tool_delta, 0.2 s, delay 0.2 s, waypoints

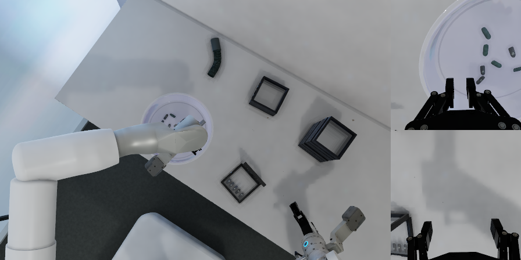R 310 1061 -109, 8 93 37, 63 24 -74, 72. L -19 1085 104, 0 100 1, -67 -1 74, 16. Camera 1158, 0 99 13, 100 0 0

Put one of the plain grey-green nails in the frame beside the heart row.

R500500500500500500500 L509529519501500500501
